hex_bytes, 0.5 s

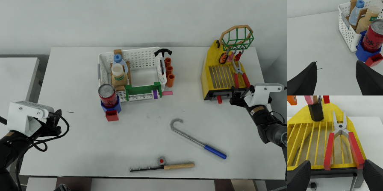R 361 752 393, -4 44 90, 100 4 3, 66. L -290 587 239, 19 58 79, 97 0 -24, 49. Camera 854, -2 90 44, 100 3 0

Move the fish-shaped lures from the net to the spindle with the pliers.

80680681080380A8083DB800800800800800800732
